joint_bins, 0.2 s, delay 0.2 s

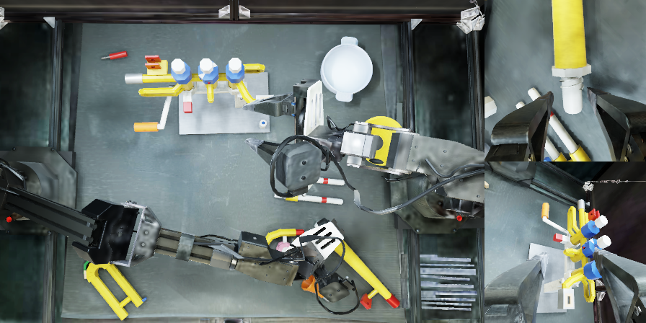R joints -12 -18 23 -10 23 -25, 100 -28 325, 23 85 -47, 85 6 53, 48. L joints -13 60 -51 22 55 28, -95 -208 34, 18 -51 -84, -58 63 -51, 37. Camera 1 -5 857, 8 -2 -100, 0 -100 2

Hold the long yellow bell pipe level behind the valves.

128 128 128 128 128 128 199 128 128 127 128 128 128 153
